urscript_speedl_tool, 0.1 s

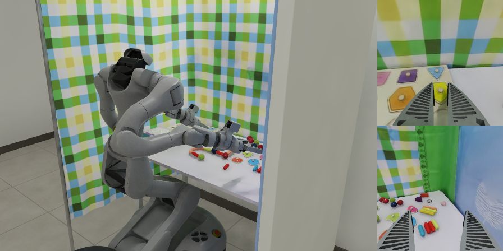R 310 649 1486, 81 35 47, 50 2 -87, 119. L 107 783 2093, 59 55 60, 72 -1 -70, 32. Camera 825, 0 34 94, 100 0 0

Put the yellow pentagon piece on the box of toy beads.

speedl(in_tool([0.000, 0.000, 0.000, 0.00, 0.00, 0.00]), a=5) # right
rq_move(2) # right
speedl(in_tool([-0.036, 0.006, 0.030, 0.00, 0.00, 0.00]), a=5) # left
rq_move(182) # left
